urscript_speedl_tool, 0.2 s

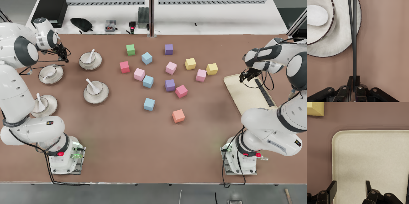R 628 1000 675, -7 100 -1, 97 7 24, 54. L -651 1040 880, 1 100 0, -5 0 100, 5. Camera 1119, 0 89 45, 100 0 0

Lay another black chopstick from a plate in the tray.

speedl(in_tool([0.046, -0.096, -0.002, 0.10, 0.00, 0.06]), a=5) # right
rq_move(106) # right
speedl(in_tool([-0.083, -0.019, -0.100, -0.05, 0.03, 0.07]), a=5) # left
rq_move(255) # left
